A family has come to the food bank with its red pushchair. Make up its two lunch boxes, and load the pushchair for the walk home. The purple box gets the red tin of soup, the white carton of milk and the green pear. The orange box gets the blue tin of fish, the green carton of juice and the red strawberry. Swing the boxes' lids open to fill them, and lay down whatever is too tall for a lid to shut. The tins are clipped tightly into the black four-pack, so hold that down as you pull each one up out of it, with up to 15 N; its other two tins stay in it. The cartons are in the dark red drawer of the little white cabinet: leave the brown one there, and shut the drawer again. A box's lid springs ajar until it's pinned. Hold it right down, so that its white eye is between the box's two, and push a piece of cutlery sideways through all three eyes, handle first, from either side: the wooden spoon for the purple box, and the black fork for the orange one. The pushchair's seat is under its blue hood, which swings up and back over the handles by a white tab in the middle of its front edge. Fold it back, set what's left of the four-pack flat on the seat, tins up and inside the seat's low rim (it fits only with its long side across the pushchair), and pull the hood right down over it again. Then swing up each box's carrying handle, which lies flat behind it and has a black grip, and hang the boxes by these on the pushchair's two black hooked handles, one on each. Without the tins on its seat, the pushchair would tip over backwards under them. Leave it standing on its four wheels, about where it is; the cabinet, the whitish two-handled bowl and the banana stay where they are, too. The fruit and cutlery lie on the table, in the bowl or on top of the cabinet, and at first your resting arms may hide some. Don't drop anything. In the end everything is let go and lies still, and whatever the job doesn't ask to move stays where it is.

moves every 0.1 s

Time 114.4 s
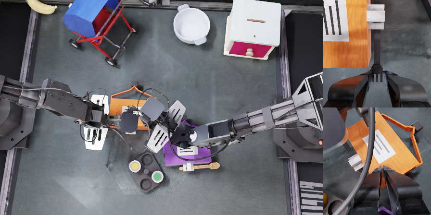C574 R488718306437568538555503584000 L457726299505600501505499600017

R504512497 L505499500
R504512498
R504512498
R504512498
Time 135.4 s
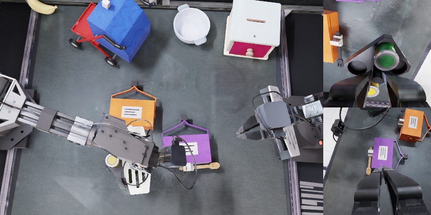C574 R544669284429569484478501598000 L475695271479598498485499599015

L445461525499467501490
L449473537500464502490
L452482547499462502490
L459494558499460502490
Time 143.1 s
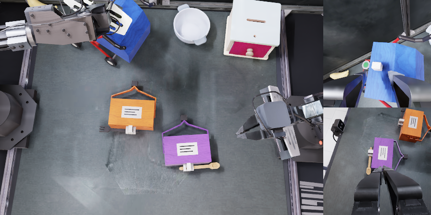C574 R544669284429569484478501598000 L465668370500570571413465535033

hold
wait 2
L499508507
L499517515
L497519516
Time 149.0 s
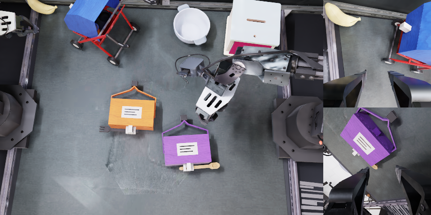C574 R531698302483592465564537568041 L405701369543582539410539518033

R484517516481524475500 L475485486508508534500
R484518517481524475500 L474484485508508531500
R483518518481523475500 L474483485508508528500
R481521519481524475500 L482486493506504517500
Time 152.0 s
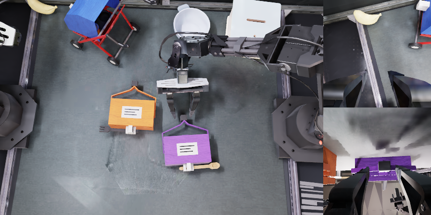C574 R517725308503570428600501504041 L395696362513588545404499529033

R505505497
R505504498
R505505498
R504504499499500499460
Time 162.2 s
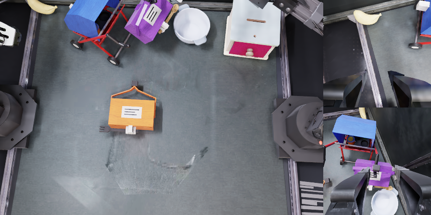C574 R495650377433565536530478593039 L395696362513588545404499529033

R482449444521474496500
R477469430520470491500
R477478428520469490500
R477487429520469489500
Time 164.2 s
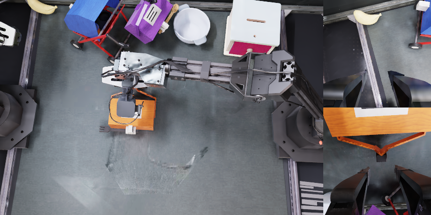C574 R480718335501599516400500506039 L395696362513588545404499529033

R499503501
hold
R502499501
R501498501
R501498501
R501498500
R501498499
hold
R501508502
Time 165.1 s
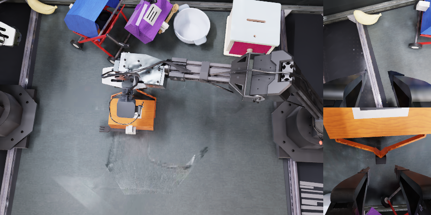C574 R480719335501599516400500506039 L395696362513588545404499529033

R500516503
R500519504
R501520505
R501516505
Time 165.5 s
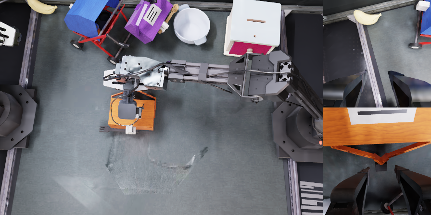C574 R480724335501599516400500505039 L395696362513588545404499529033

R501514506
R501509505
R502506504
R501504503
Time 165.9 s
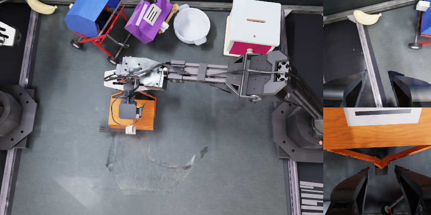C574 R480726335501599516400500505039 L395696362513588545404499529033

R501503503
R501503503501501499461
R501503503501501499461
R500502503500501500475
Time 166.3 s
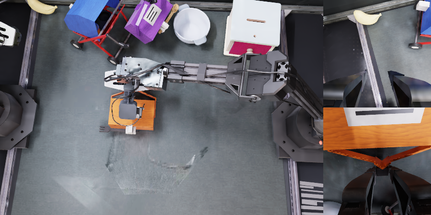C574 R480727336501599516400500505020 L395696362513588545404499529033

R500501502500501500481
R500501502500501500481
R501502503500501500481
R500493502509501500490
R500484501518501499490
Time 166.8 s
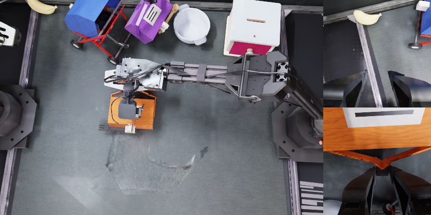C574 R480726337502598521400500508020 L395696362513588545404499529033

R500474497528499499490
R500466492534498499490
R499461487537497500490
R500460484538497499490
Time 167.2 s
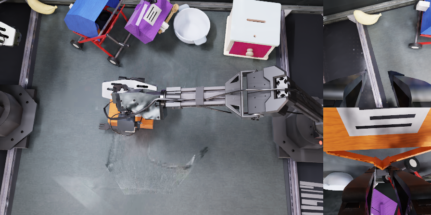C574 R481717336506582557400500509020 L395696362513588545404499529033

R499461478539497500490
R498465476539498499490
R497468472539498499490
R497469468538498499490
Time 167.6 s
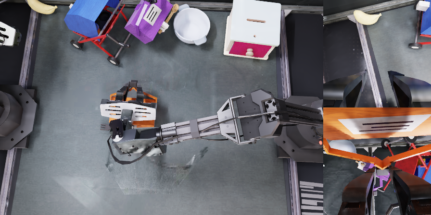C574 R481708330509547588400501510020 L395696362513588545404499529033

R496470465539497500490
R497471462539498500490
R497468463535498500490
R498465465531498501490
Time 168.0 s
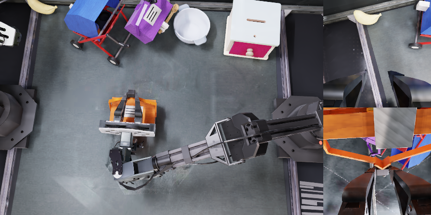C574 R480701320509505600400501509020 L395696362513588545404499529033

R498463472524498501490
R499461478518499502490
R498470486510499502490
R499480490505499502490
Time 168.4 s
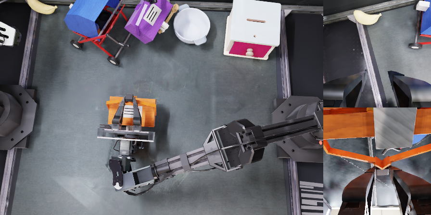C574 R480693315508487599400500509020 L395696362513588545404499529033

R499487491503498501490
R499488492502498501490
R499489492
R499489492
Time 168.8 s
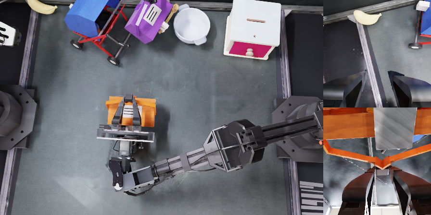C574 R479693315508486599400500508020 L395696362513588545404499529033

R500490493
R500491495
R500493499
R500493500
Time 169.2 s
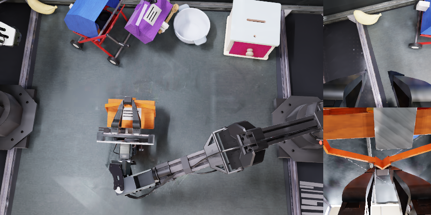C574 R479692313506485599400500506020 L395696362513588545404499529033

R501494501
R501495501
R500497501
hold
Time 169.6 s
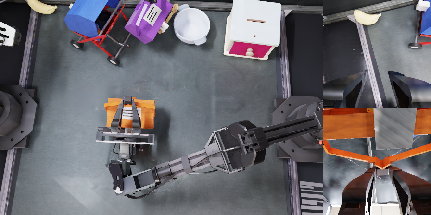C574 R479690313507485599400499506020 L395696362513588545404499529033

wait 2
R503494510500493500490
R505487519501485500490
R507484524500477500490
R508485528500474499490
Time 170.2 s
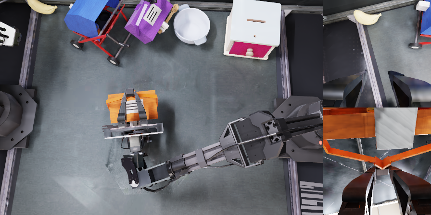C574 R481685318486485598401498486020 L395696362513588545404499529033

R508487528501471498490
R507489527501470498490
R506490524501469498490
R507491523501468498490
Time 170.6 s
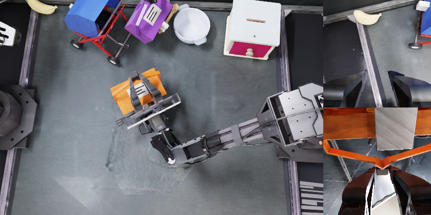C574 R484678326451484586413497450020 L395696362513588545404499529033

R507492523501468497490
R508493524502469497490
R507494525502471497490
R506494524502473497490
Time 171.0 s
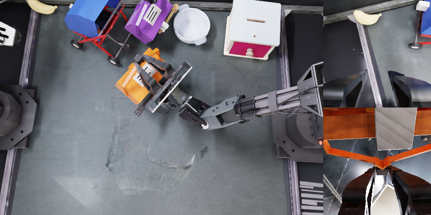C574 R486671335422483561439497421020 L395696362513588545404499529033

R501497525501480496490
R497498526501486496490
R490503519501492497490
R487508513500497497490
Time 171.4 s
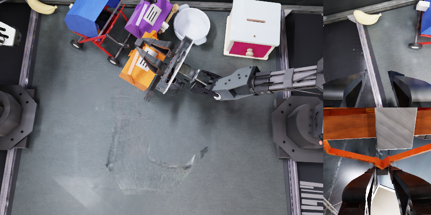C574 R486668342413483547453500412020 L395696362513588545404499529033

R488508508
R491510504
R493513504
R493515504498501498490
R494513504
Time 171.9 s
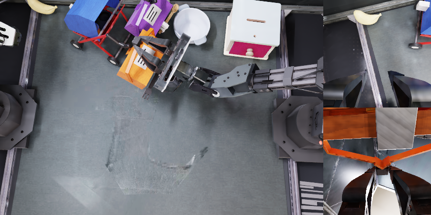C574 R485667343412483545454501411020 L395696362513588545404499529033

R494515504498501498490
R496510503
R498506503
R499503501
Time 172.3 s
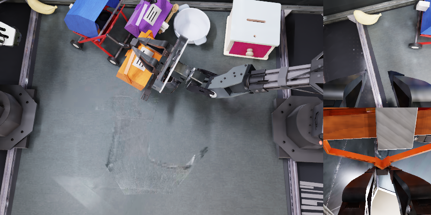C574 R484670343412485546454500411020 L395696362513588545404499529033

hold
hold
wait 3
R492500505
R485500509
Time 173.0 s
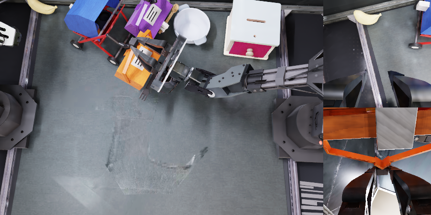C574 R482670344413485546453500412020 L395696362513588545404499529033

R480501512
R478500514
R479505512
R482509509
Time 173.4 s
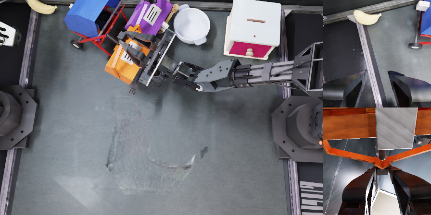C574 R475671348413485546453499412020 L395696362513588545404499529033

R490513507
R495514503
R499510501
R500508501
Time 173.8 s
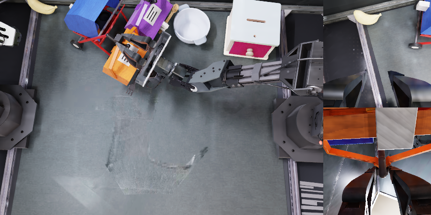C574 R473676349413485546453500412020 L395696362513588545404499529033

R501504501
R501502501
R501499501500500500521
R501500501500501500521
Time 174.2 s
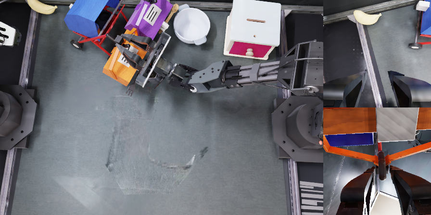C574 R473677349413485546453499412029 L395696362513588545404499529033

R501500501500501500516
hold
hold
hold
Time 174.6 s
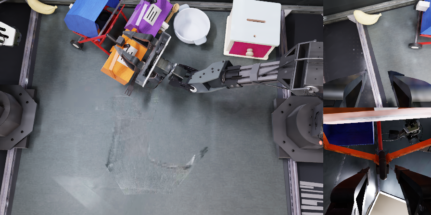C574 R473676349413485547453499412039 L395696362513588545404499529033

hold
hold
hold
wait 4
R516499492
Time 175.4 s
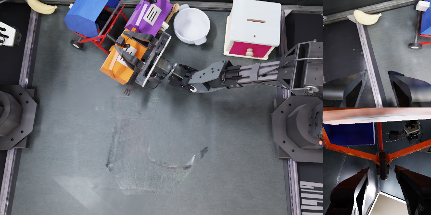C574 R474677350413485547452500412039 L395696362513588545404499529033

R532498484
R543495478
R546493474
R548494473
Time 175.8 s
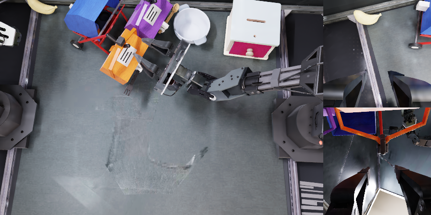C574 R487676343413485548452500412039 L395696362513588545404499529033

R548495475
R541496478
R534500482
R521502489
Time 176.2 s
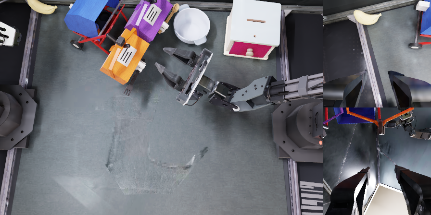C574 R500673336413484547452499412039 L395696362513588545404499529033

R510503494
R504503497
R502504497
R502503497
R501503497
